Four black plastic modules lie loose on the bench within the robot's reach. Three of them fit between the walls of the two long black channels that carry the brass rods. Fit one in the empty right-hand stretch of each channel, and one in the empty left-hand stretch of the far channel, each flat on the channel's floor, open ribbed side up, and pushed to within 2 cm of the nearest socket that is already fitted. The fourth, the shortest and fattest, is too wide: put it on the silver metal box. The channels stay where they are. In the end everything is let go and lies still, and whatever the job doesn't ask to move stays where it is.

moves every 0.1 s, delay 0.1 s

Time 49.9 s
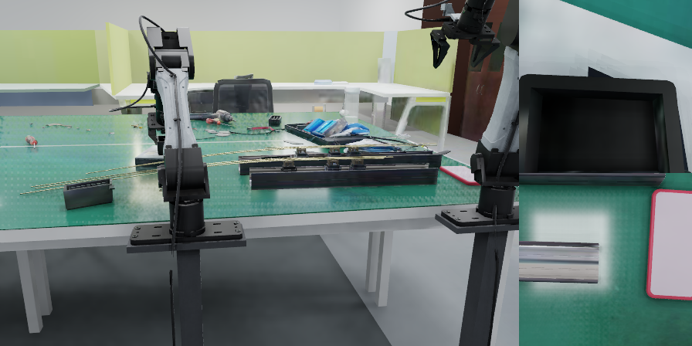C515 R622507527496588547599498513098 L429566583486581557597499524074

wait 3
L501490497
L501481495
L504467485
L506451478501500501500
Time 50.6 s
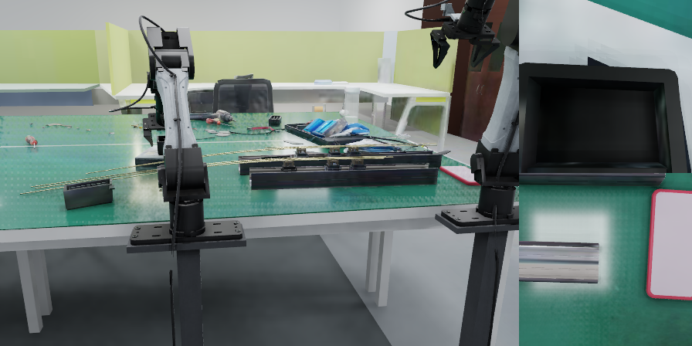C515 R622507527496588547599498513098 L429567581487583554597499524088

L511446462501501501500
L515448450501502501500
L520462436499503500500
L522475429496504499500
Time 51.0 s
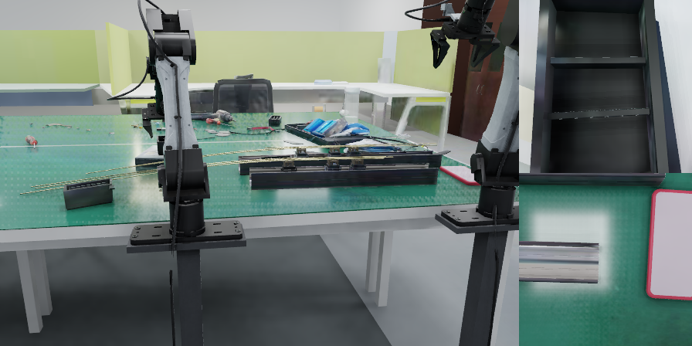C515 R622507527496588547599498513098 L433557568488585552597500523088

L524481427495504498500
L524481428496504498500
L524480428497504499500
L524481428497504499500
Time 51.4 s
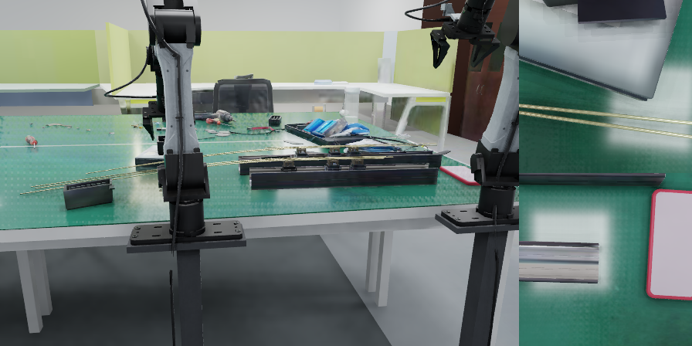C515 R622507527496588547599498513098 L440555543491589545598500520088

L524483428496504499500
L525485428496505498500
L525487429496505498500
L525488431496505498500
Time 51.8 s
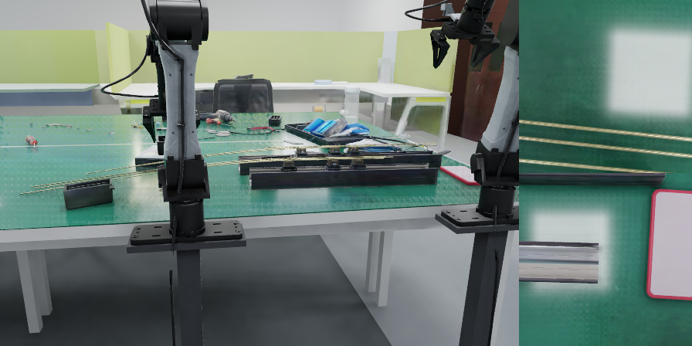C515 R622507527496588547599498513098 L447551517494592538599500517088

L522490441497504499500
L519492449498504499500
L514494463499503499500
L512495472499503499500
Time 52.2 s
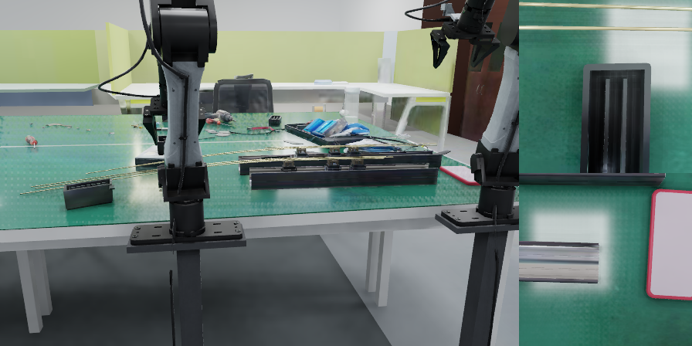C515 R622507527496588547599498513098 L452549497495594533599500514088

L508497485
L507498491
L506499495
L505499495
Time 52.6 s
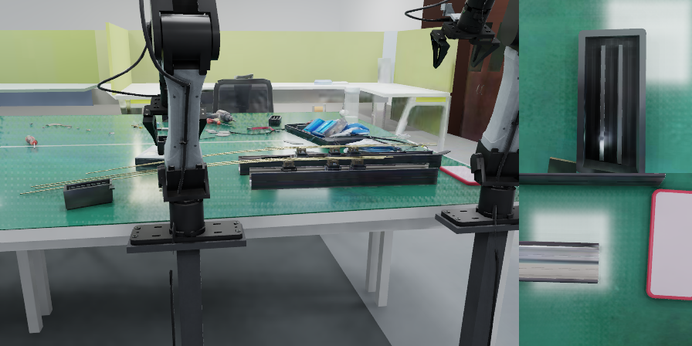C515 R622507527496588547599498513098 L453548493496595532599500513088

L505499495
L505498495
L505498497
L504499499
L502500499
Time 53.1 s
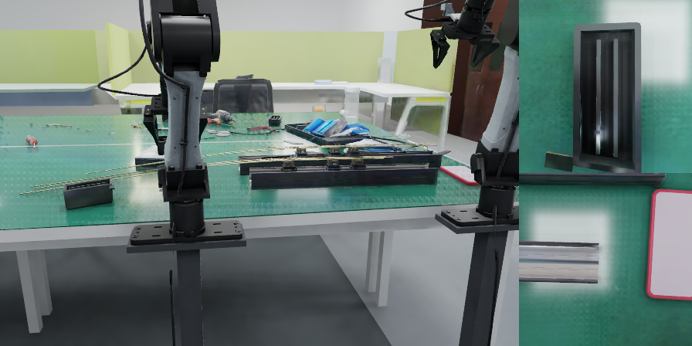C515 R622507527496588547599498513098 L454548492497595532599499512088

hold
hold
hold
hold
L500511504503500501511
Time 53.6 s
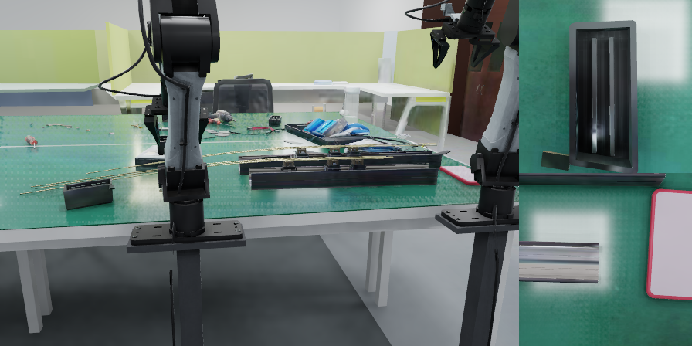C515 R622507527496588547599498513098 L454548492497595532599499512088

L500522509506500501511
L499538515511500502505
L499549518513500502500
L501552512509500500500
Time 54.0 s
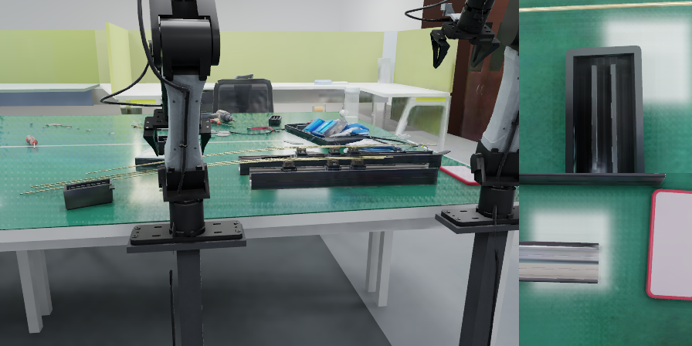C515 R622507527496588547599498513098 L454557496495590542599500511098

L502549505504500499500
L502539502
L501532500
L501518501
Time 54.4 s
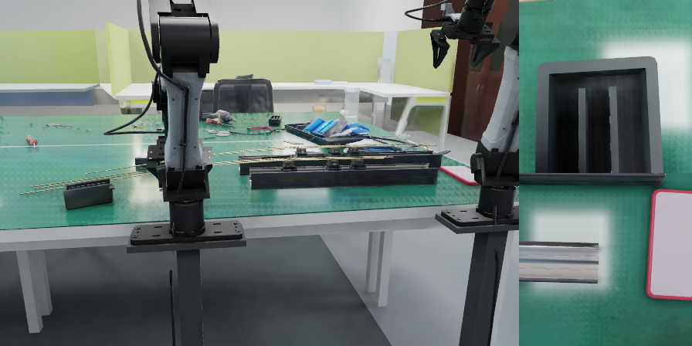C515 R622507527496588547599498513098 L454572498495587548599500510098

L500509501
L500502502
L500501503
L500501503
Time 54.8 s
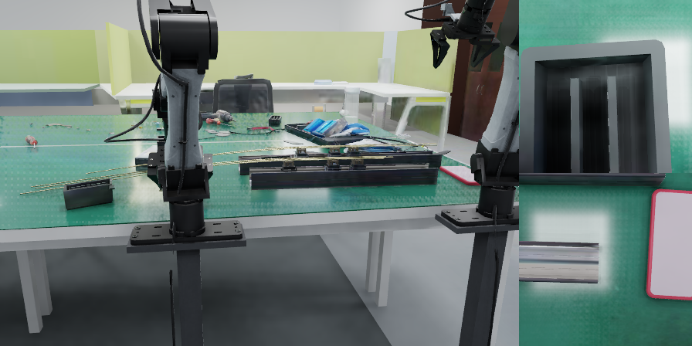C515 R622507527496588547599498513098 L454575498495588547599500510098

L500501503
L500501502
hold
hold
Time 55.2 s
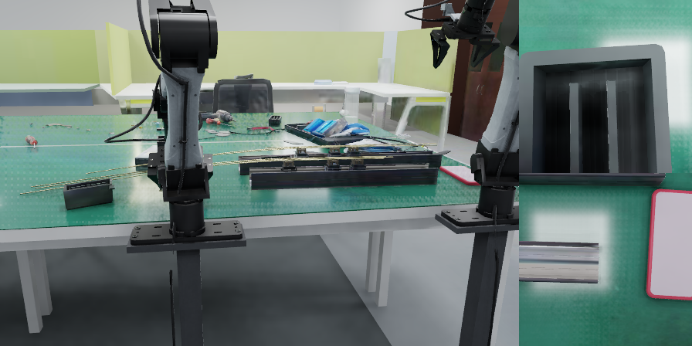C515 R622507527496588547599498513098 L454575498495588548599500510098

hold
hold
L500500500501500500460
L500500500501500500460
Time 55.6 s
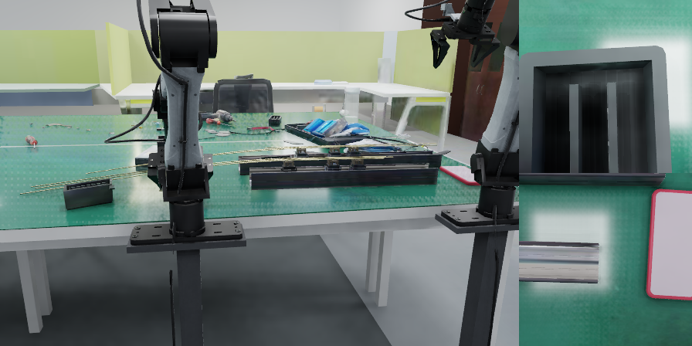C515 R622507527496588547599498513098 L454575498495588548599499511088

L500500499500500500460
L500500500500500500460
L499499500500500500460
L500499500500500500460
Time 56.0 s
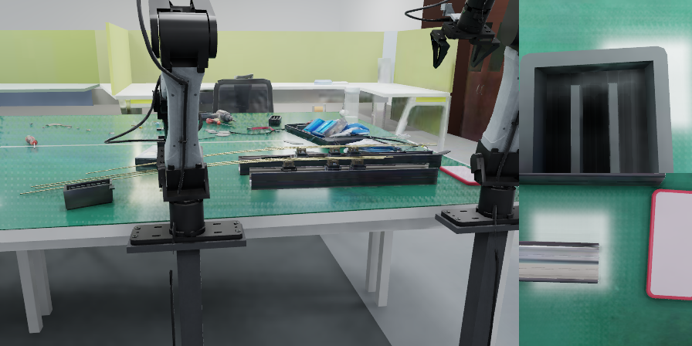C515 R622507527496588547599498513098 L454575498495588548599499511047

L500499500500500500460
hold
hold
L500489497
L501480494
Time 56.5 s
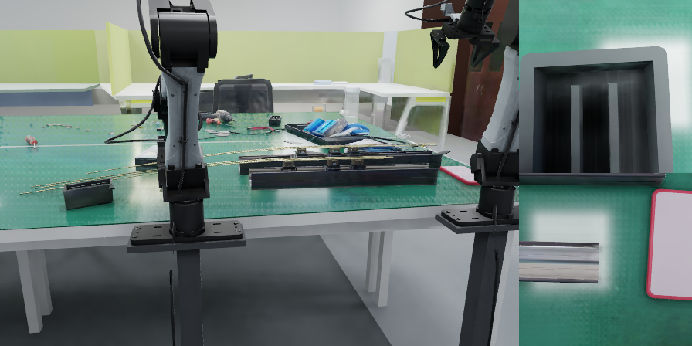C515 R622507527496588547599498513098 L455575498496588548599499511047

L511463499502502501490
L520449508505504501490
L539447517508507502490
L554455517508507502490
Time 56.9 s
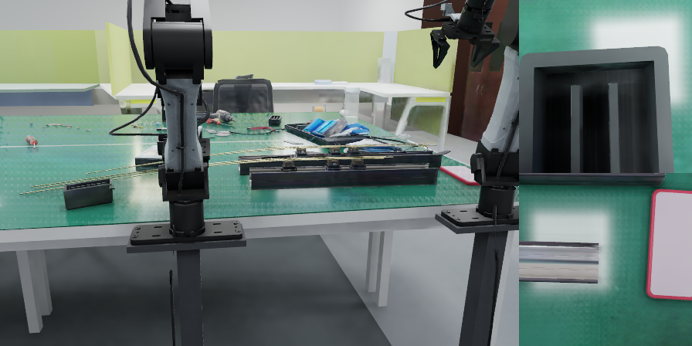C515 R622507527496588547599498513098 L462568494500590543600498504047

L565470512506507502490
L567478510505505501490
L567482510505503501490
L568483511505502501490
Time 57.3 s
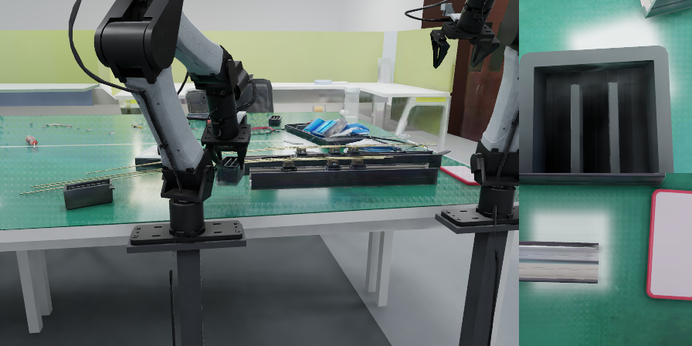C515 R622507527496588547599498513098 L487562494509590543599498483047

L571482514506503500490
L574481517507504499490
L572485516507504498490
L569490515507505498490
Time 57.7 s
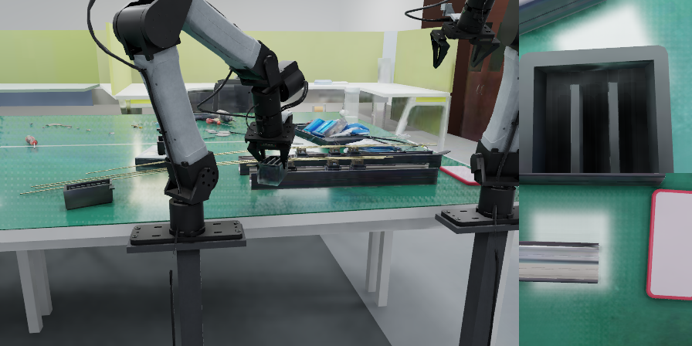C515 R622507527496588547599498513098 L512561494513590541595499470047

L554506514507503499490
L541519513506502499490
L521526511505499500490
L509527509504498501490
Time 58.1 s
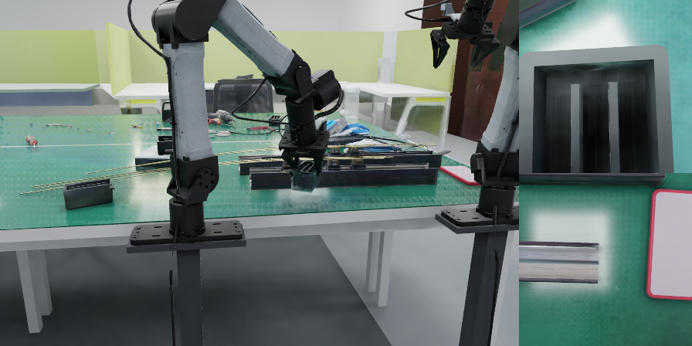C515 R622507527496588547599498513098 L530567495519589542593497463047

L498523506503498502490
L494521503502498504490
L495511504503498503490
L497505505503498502490
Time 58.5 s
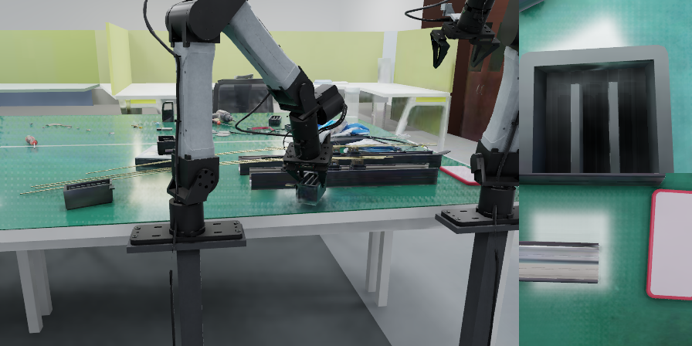C515 R622507527496588547599498513098 L532574496520589542593497463047

L497502505503498502490
L497502505503498502490
L497502505503498502490
L497502505503498503490
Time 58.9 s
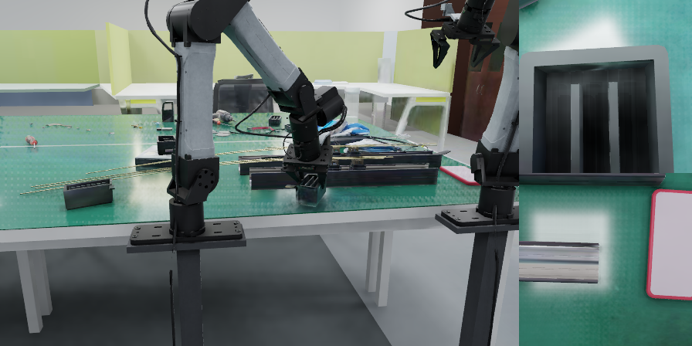C515 R622507527496588547599498513098 L532574496520588543593497464047

L496502503503498503490
L498500502
L499499502
hold
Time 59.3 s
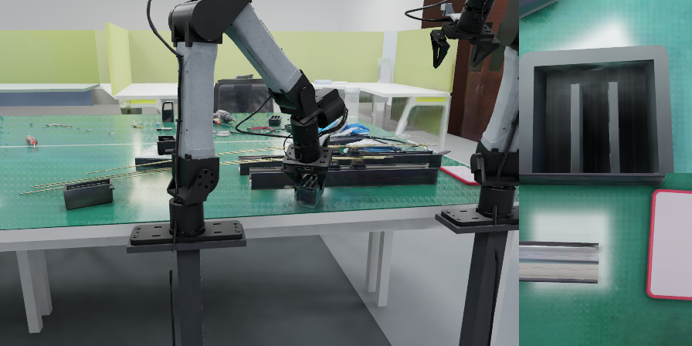C515 R622507527496588547599498513098 L531575497517588545594500465047

hold
hold
hold
L501500500499501499527
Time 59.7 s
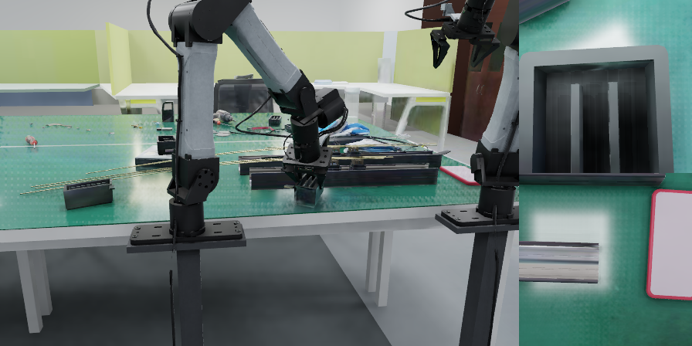C515 R622507527496588547599498513098 L531575497516587546594501465047

L501500500499501499527
L500500499499501500522
hold
hold
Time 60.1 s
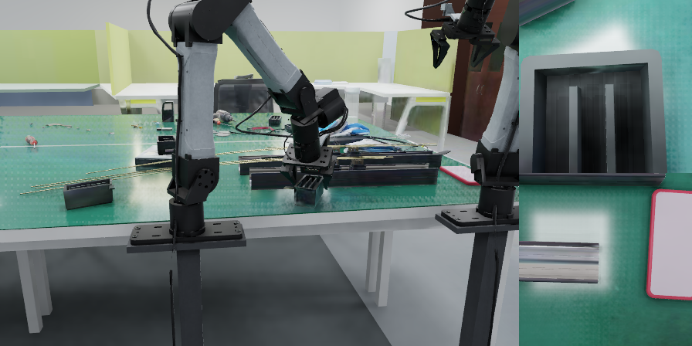C515 R622507527496588547599498513098 L531574497517587546594500465072

hold
R492504497499501500500
R483508493499503500500
R466516486497506500500 L500490497
R455521481497510500500 L499480495
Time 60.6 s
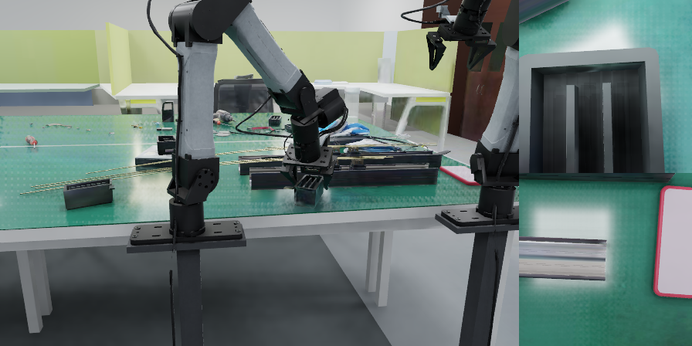C515 R617509525495589545599498515098 L531575496516588545594500465072

R448525477497515500500 L495461495501499498500
R448528477497520499500 L495442498504498494500
R448529478497523499500 L480439503504495493500
R448529480498525500500 L463446506503492493500
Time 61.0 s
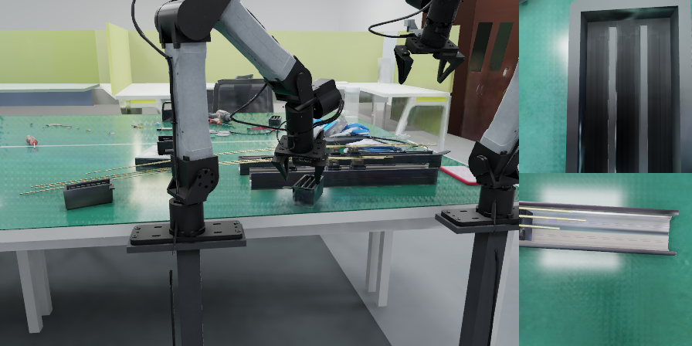C515 R596517517496592540599498515098 L524567492511590541594504465072

R447532481497526500500 L447455507502490495500
R446533480497525500500 L440459506501491496500
R445532480498525500500 L436464503500492498500
R444531479498524500500 L435467502499493498500
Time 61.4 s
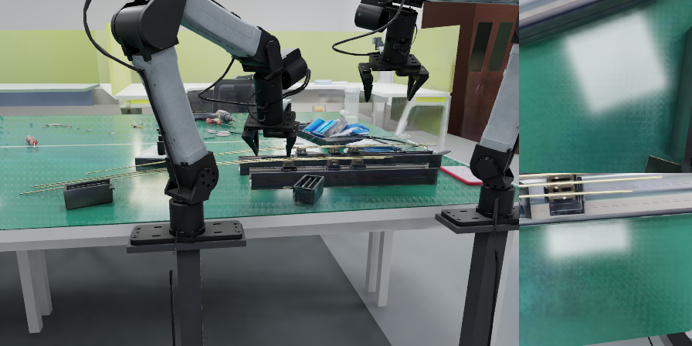C515 R574528508503594534600497501098 L505553494508590542598501479072

R441527480499522502500 L436466502499495498500
R438523481500521503500 L438463504500496498500
R437523480500520504500 L440459505501497498500
R437524479499519504500 L440459505501499498500
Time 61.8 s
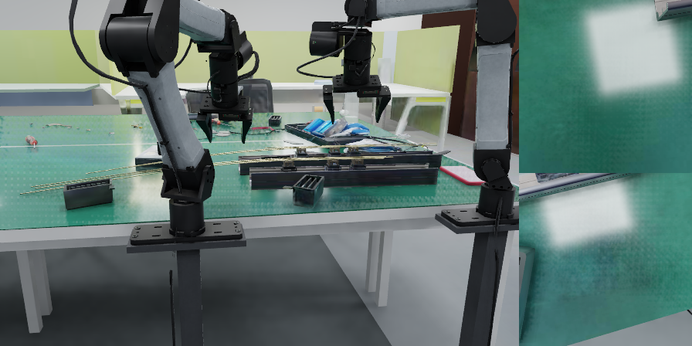C515 R553539500509595529599495485098 L479545493501593537600501496072

R446522480499517503500 L438460505502500498500
R453519482498515503500 L438461506502501499500
R465513487499512503500 L439464506501501500500
R474509490499509503500 L439465507501502500500
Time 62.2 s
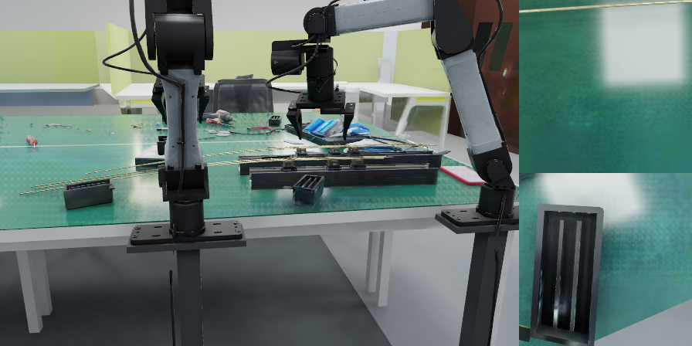C515 R535547494511596525596496473098 L455534493498594533600499509072

R486504494500506502500 L446468507501502500500
R493501497500504501500 L453472507502502500500
R497500498 L466478507503503501500
R497500499 L475482506503503501500
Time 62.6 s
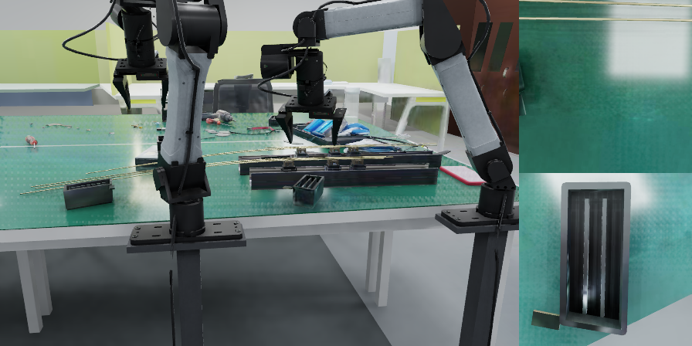C515 R531549493510597524595498467098 L436527494497595530599498515072

R498501499 L488486505503503501500
R498501499 L495490504503503501500
R499502499 L499492504503502500500
R499501499 L499492503503501500500
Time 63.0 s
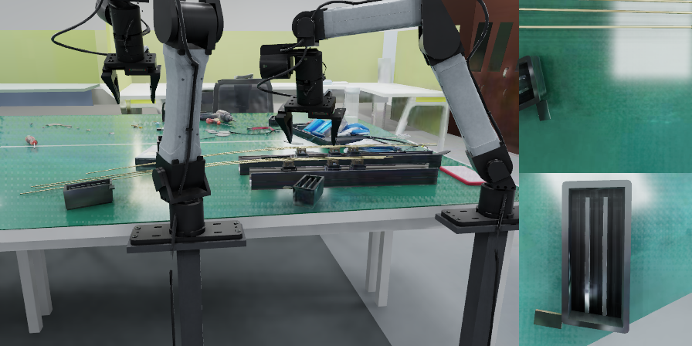C515 R530549493511597523594498466098 L431525494497595530599499513072

L498492503
L498492503
L499494503
L500497502
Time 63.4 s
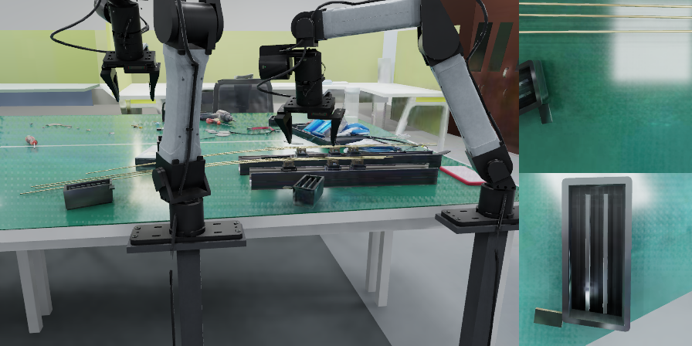C515 R530549492511597523594498466098 L431523495497595532599499513072

hold
hold
hold
R501507505504500499500
R502514510506500498500
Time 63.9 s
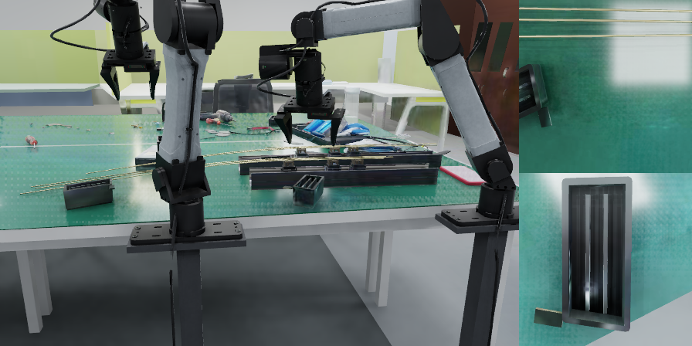C515 R530549492511597524594498466098 L431523495497594533599498512072

R505529518511501495500
R509541524515502492500
R511547526516502491500
R513548526516502491500
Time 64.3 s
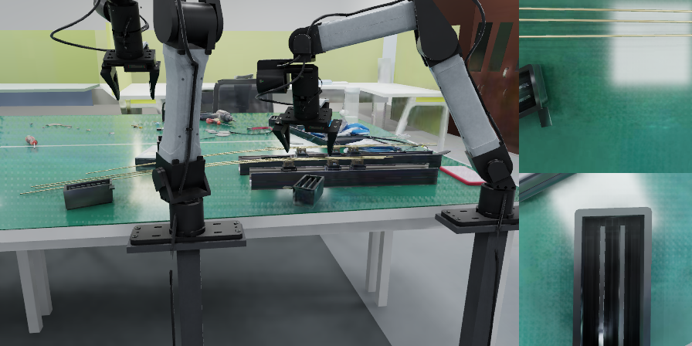C515 R530557497513593534594500466098 L431523495497594533599498512072

R512543519512501493500
R512539514508501494500
R511530509504501496500
R510525506502501496500
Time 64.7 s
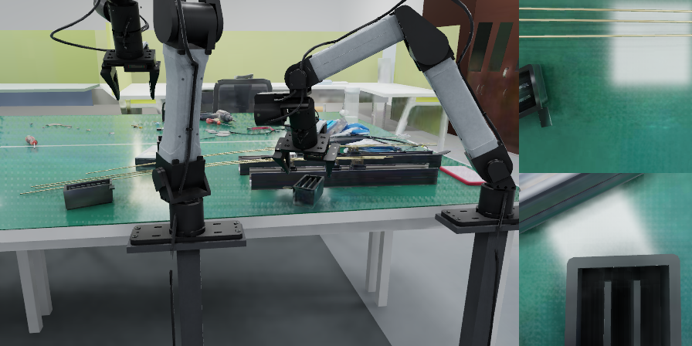C515 R531571502517588544594499465098 L431523495497594533599498512072

R509516504501501497500
R508511503
R507507503
R507506503
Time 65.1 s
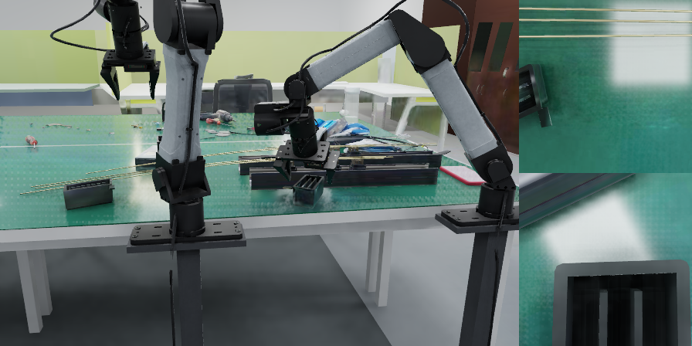C515 R531574502519587545594498465098 L431523495497594533599498512072

R507507503
R506505502
R504503501
R502501502
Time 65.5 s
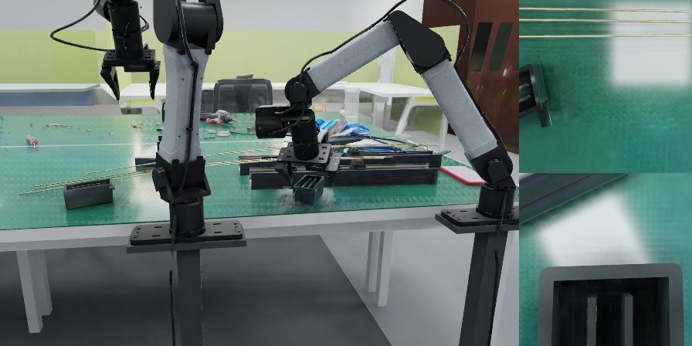C515 R532576502520587545594497465098 L431523495497594533599498512072

R501501502
hold
hold
hold
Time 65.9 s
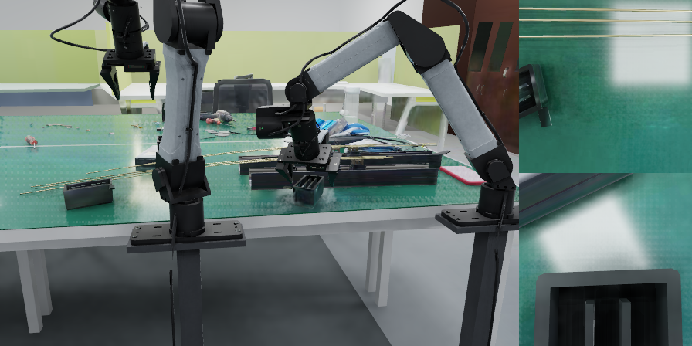C515 R533576503520587545594497465098 L431523495497594533599498512072

hold
hold
R500500500500500500460
R500500500500500500460
R500500500500500500460
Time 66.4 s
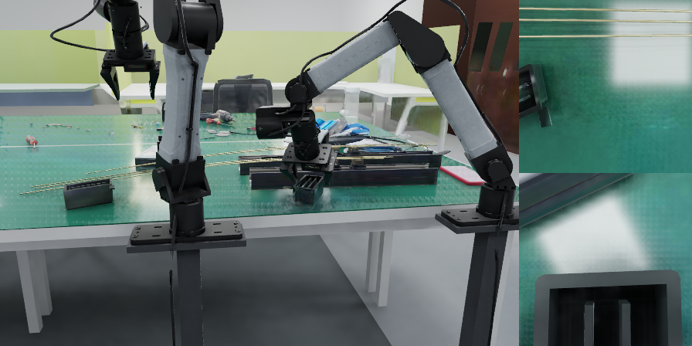C515 R533576503520587545594497465068 L431523495497594533599498512072

R500500500500500500460
R500500500500500500460
R500500499500500500460
R500500499500500500460
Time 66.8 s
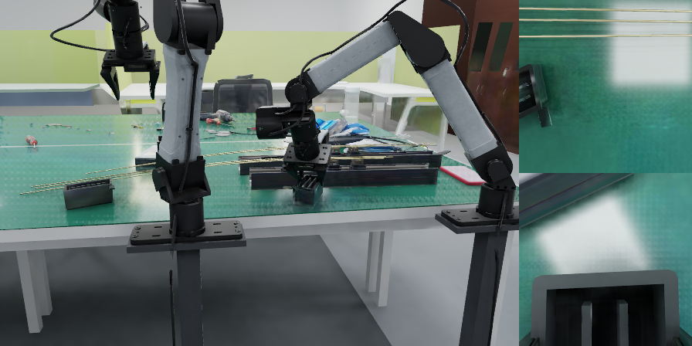C515 R533576503520587545594497465046 L431523495497594533599498512072

R500500500500500500460
R500490500
R500480500
R501457501501501501490
R499436503501502503490
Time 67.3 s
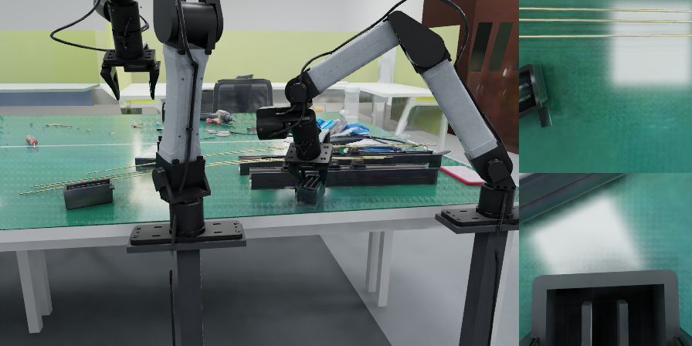C515 R535575502524587544593493465046 L431523495497594533599498512072

R506427509502508507490
R516426514503513510490
R537441520504521511490
R551457523504526510490
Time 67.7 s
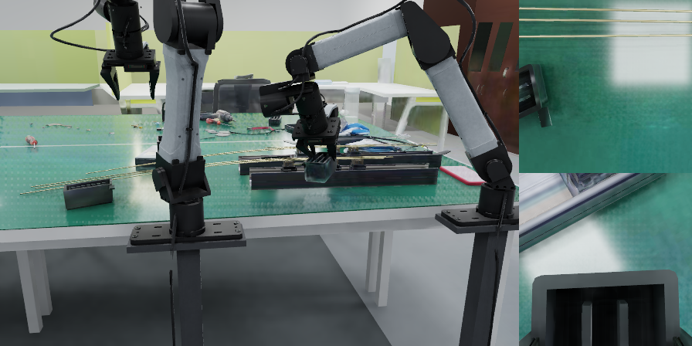C515 R541559505531586541589489456046 L431523495497594533599498512072

R565475523503530508490
R572488521502532505490
R572493519502533505490
R570494519502533505490
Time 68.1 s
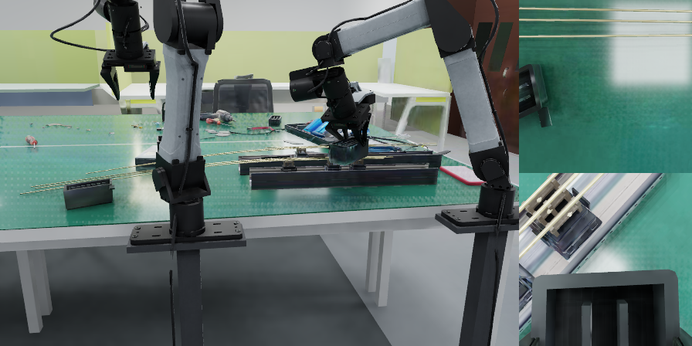C515 R564554514541585532571493429046 L431523495497594533599498512072

R568494520503532506490
R566494520503531506490
R558494516503527505490
R549494514503523505490
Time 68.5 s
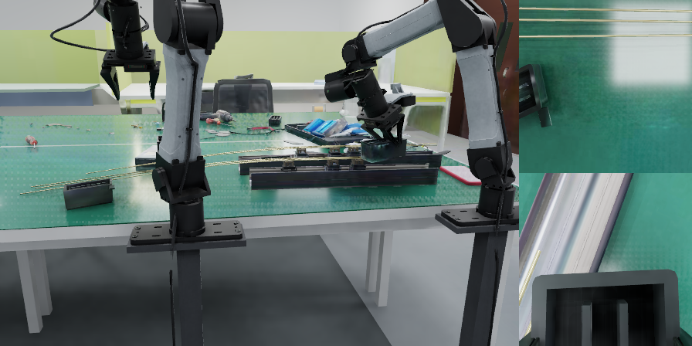C515 R588555521550585516539494408046 L431523495497594533599498512072

R533494509503516504490
R522493506503511504490
R510492502503505504490
R503491500503502504490
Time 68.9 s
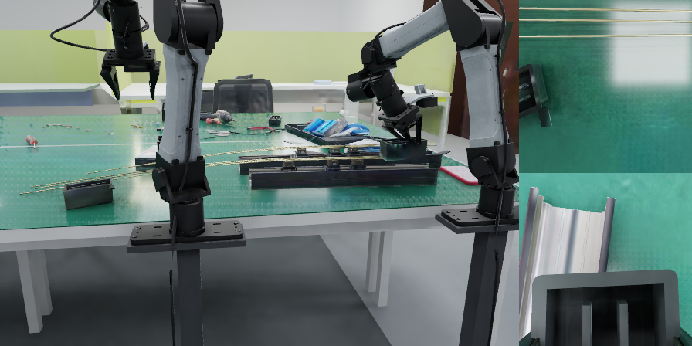C515 R601556524552585506521494402046 L431523495497594533599498512072

R499490499503500504490
R498490499503500504490
R498490499503500504490
R498490499503500504490
R498492499502500503490
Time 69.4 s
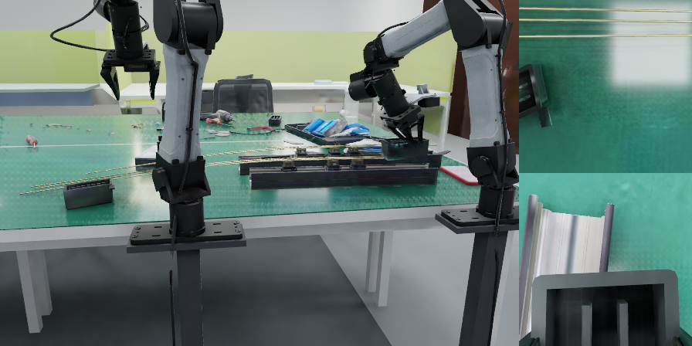C515 R601556525551586507520496402046 L431523495497594533599498512072

R499496500
hold
hold
hold
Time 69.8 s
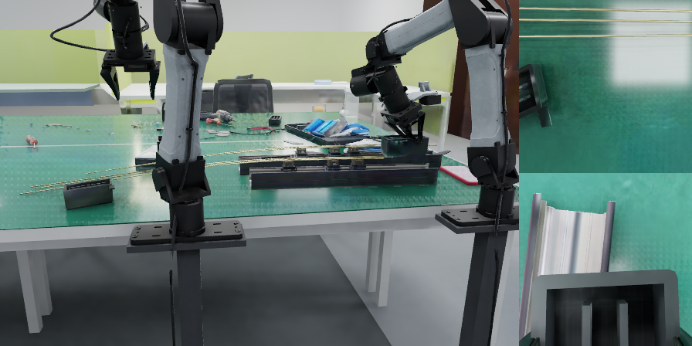C515 R601554524549587508520498402046 L431523495497594533599498512072

R511499503500502500490
R522499505500504500490
R545500510500509500490
R561501512500511499490
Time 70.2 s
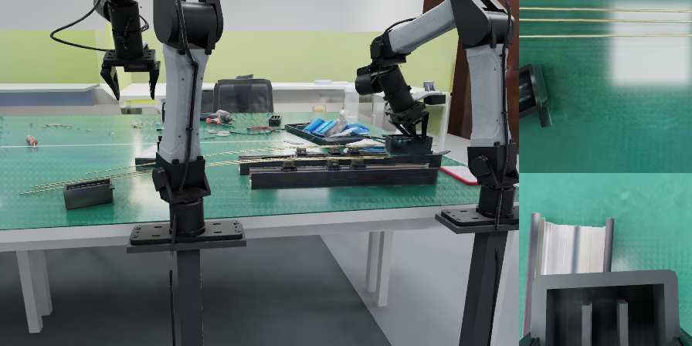C515 R606554526548587506515498401046 L431523495497594533599498512072

R574502513499513498490
R578501514498512498490
R577501513497511497490
R573502514497510497490
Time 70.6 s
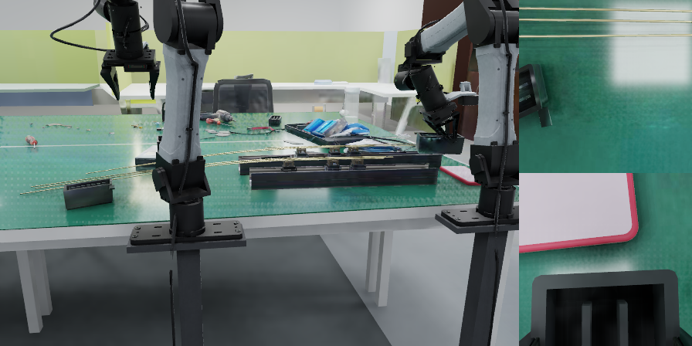C515 R630555530547588496493499400046 L431523495497594533599498512072

R556513515497506497490
R542524516498503498490
R520536509496500498490
R506543502495499498490
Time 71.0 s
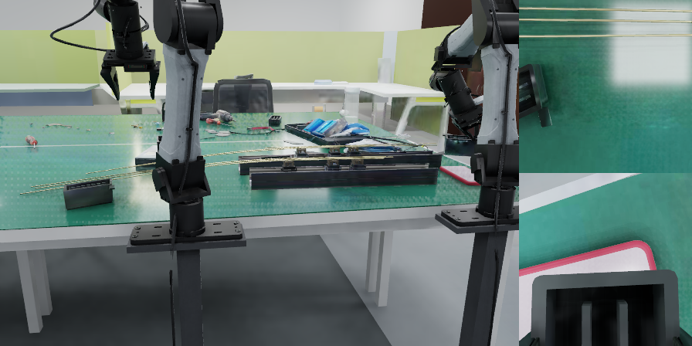C515 R649559534547588493482502402046 L431523495497594533599498512072

R494540495493498499490
R488531494494498499490
R482518497496499498490
R476512498498499498490
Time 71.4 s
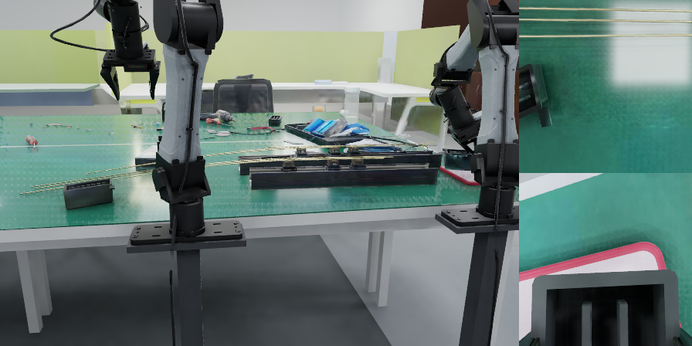C515 R648568534547588491483499402046 L431523495497594533599498512072

R476510498
R478509496497501498490
R486509495497501499490
R493509497497501499490
